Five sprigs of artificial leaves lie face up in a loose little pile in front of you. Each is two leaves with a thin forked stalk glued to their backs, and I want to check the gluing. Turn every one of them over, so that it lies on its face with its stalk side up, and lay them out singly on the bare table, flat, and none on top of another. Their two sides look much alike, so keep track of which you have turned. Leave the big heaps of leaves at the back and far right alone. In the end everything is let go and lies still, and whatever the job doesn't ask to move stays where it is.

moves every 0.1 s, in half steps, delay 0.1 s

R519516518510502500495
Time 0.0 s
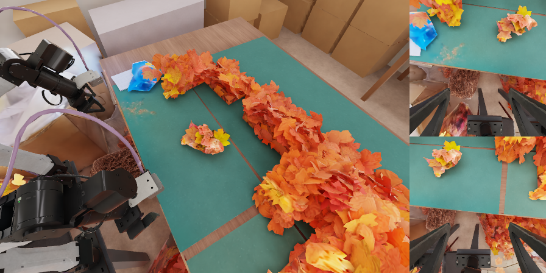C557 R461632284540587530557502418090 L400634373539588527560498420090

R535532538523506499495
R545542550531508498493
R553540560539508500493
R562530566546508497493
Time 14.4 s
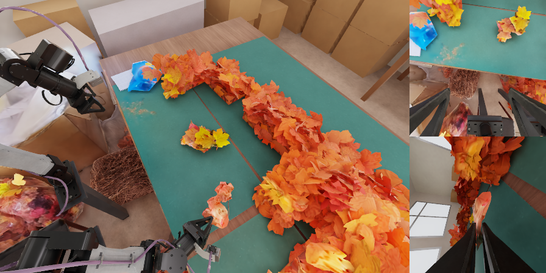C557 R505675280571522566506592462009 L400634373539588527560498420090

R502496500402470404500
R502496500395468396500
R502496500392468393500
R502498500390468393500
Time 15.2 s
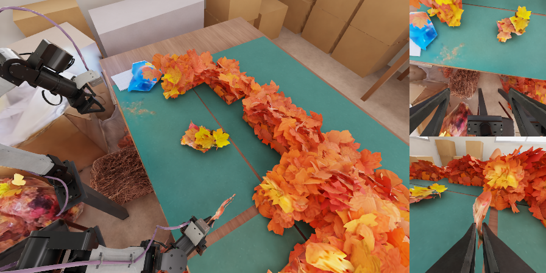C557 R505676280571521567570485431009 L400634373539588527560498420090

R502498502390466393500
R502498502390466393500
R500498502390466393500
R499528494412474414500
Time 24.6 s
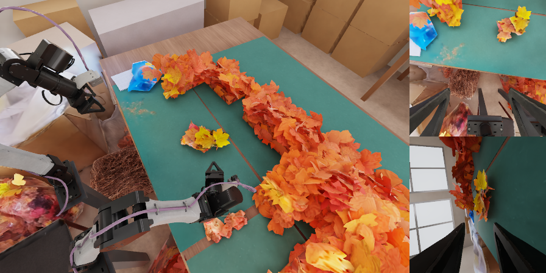C557 R508681333499529596500596471044 L400634373539588527560498420090

R493514570511476506500
R490522565509478506500
R498524567509480504500
R494518556507484504500
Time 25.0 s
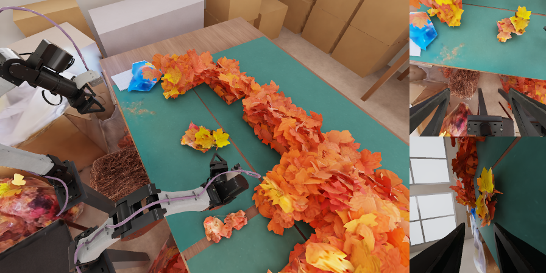C557 R510684344489525596501597475044 L400634373539588527560498420090

R489518543505488503500
R491516531506492501500
R494518527504494499500
R495518525504494499500
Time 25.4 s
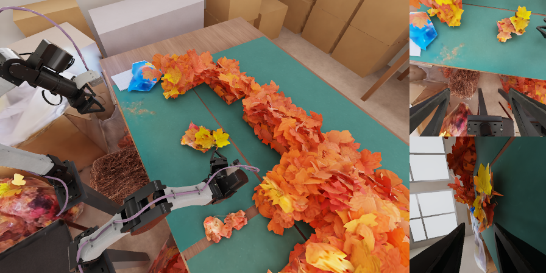C557 R509688349485524596500597476044 L400634373539588527560498420090

R495514525505494497500
R497510526505494495500
R497508526505496495500
R497508526505496495500
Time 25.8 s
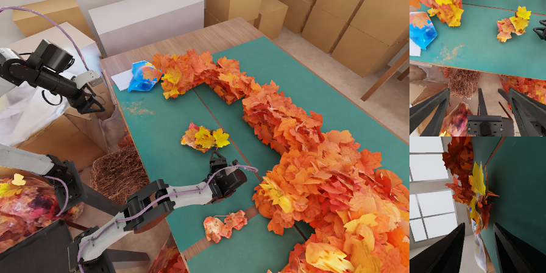C557 R509692350484523596499597476044 L400634373539588527560498420090

R497508524505496495500
R498506520505496495500
R499504516503496495500
R499500514503496495500
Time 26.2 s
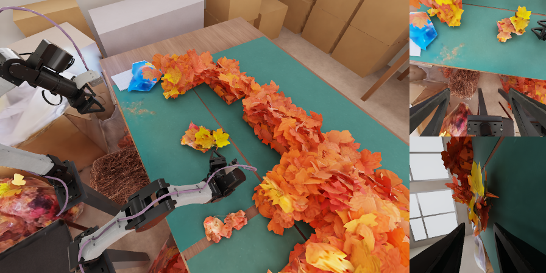C557 R508693352483523596499597477044 L400634373539588527560498420090

R499498514503496495500
R499498514503496495500
R499500514503496496500
R498500512
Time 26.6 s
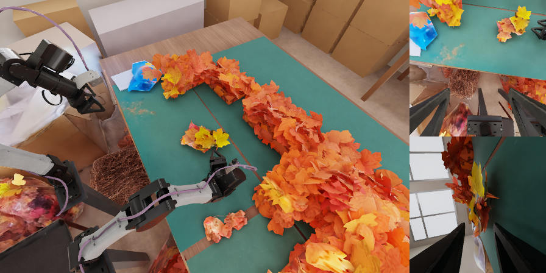C557 R509693352483522596500597477044 L400634373539588527560498420090

R496502507
R497500504
hold
hold
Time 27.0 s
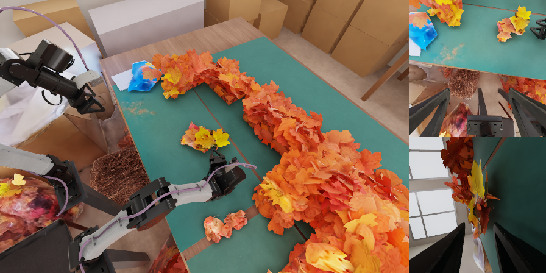C557 R508693353482522596501597478044 L400634373539588527560498420090

hold
hold
hold
hold
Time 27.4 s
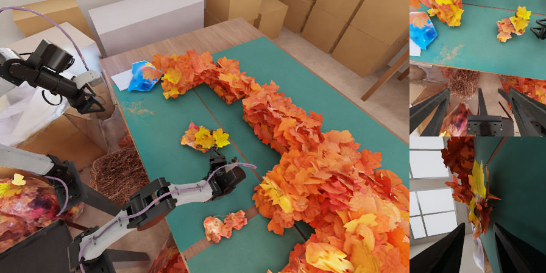C557 R508693354482522596501598478044 L400634373539588527560498420090

R501494513502502490500
R503490525504502482500
R498492538503502484500
R496496546500504490500
R498502547499506496500
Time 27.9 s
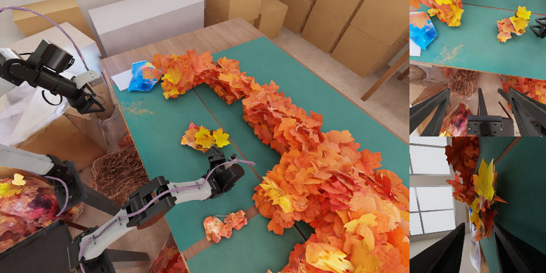C557 R507691357482520596507598481044 L400634373539588527560498420090

R502504539496506499500
R506506530496508501500
R508506522496508501500
R508506520495508503500
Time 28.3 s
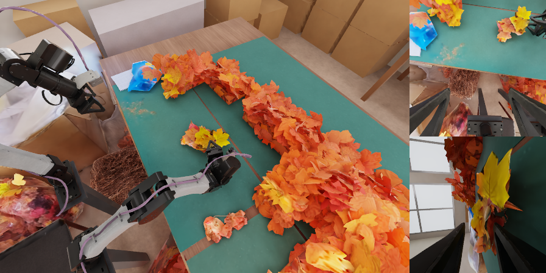C557 R505691363481520596510598482044 L400634373539588527560498420090

R508506518495508503500
R507506518495508503500
R505506515495506503500
R503506513497506504500
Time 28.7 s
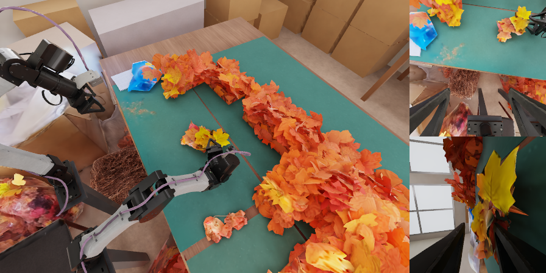C557 R505691366481520596509598481044 L400634373539588527560498420090

R502506511497504505500
R503508507497506505495
R504506503495506503495
R505506503497506504493
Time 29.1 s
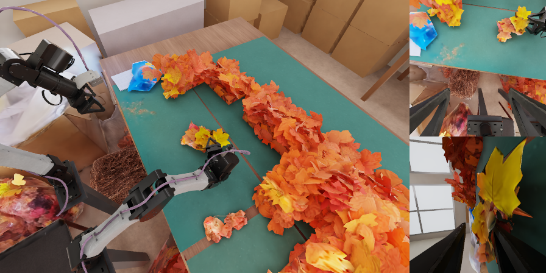C557 R505691367481520596508598481040 L400634373539588527560498420090

R506506501495506503493
R506506501495506503493
R504506501496506501493
R504506501498504502493
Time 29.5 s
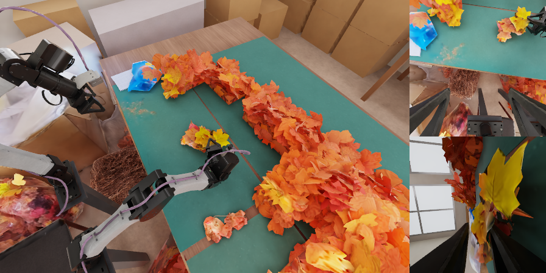C557 R505691367481520596508598481029 L400634373539588527560498420090

R502504500498502502493
R500504500498502502493
R500504500498502502493
R498502500500500502493
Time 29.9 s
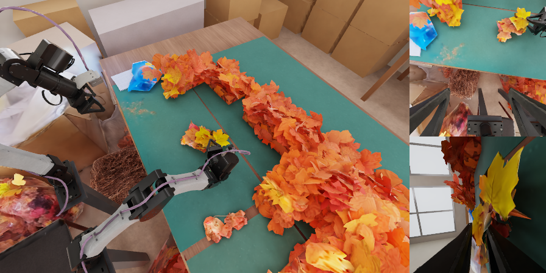C557 R505692367483521596507598480020 L400634373539588527560498420090

R498502500500500502493
R498502500500500502494
R498502500500498502495
R498502500500498500495
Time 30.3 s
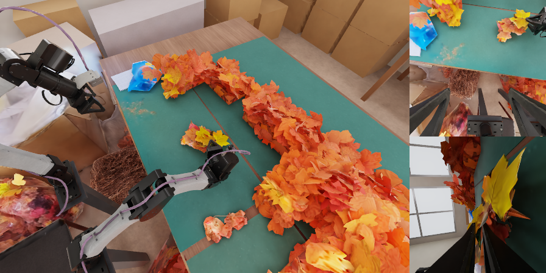C557 R506692367483521596506598479007 L400634373539588527560498420090

R498500500500498500495
hold
hold
hold
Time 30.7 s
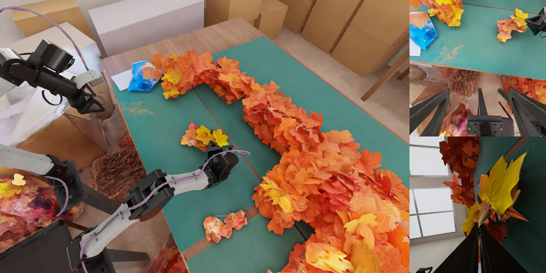C557 R505692367483522596506598479002 L400634373539588527560498420090

hold
hold
hold
hold
